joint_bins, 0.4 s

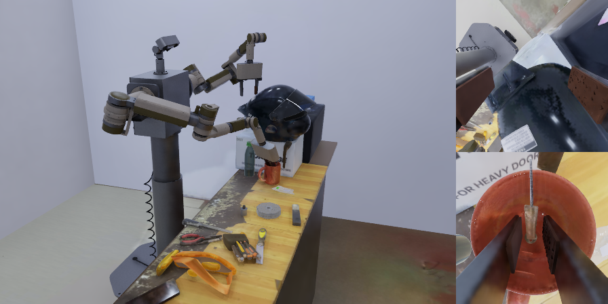R joints -20 112 -53 -118 -61 -160, 500 213 77, 24 37 -90, 85 -53 1, 22. L joints -36 14 -110 68 -120 4, 289 470 406, -1 0 -100, 69 72 -1, 84. Camera 935 -1682 872, -32 88 -34, 94 34 0

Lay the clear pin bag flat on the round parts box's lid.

162 112 93 151 113 151 77 128 128 128 128 128 128 255
